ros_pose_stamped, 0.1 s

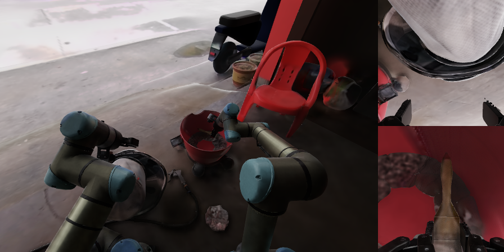R 681 -66 158, 29 20 -94, 88 -45 17, 35. L 366 364 418, 47 0 -88, -1 100 -1, 88. Camera -56 71 989, 69 2 -72, 4 -100 1
right_pose: {position: {x: 0.6812, y: -0.0661, z: 0.1584}, orientation: {x: -0.832, y: -0.526, z: -0.177, w: 0.009}}
right_gripper: {position: 0.0353}
left_pose: {position: {x: 0.3660, y: 0.3639, z: 0.4177}, orientation: {x: -0.008, y: 0.970, z: -0.004, w: 0.242}}
left_gripper: {position: 0.0876}

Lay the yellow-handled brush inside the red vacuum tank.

right_pose: {position: {x: 0.6859, y: -0.0702, z: 0.1287}, orientation: {x: -0.826, y: -0.528, z: -0.196, w: 0.009}}
right_gripper: {position: 0.0005}
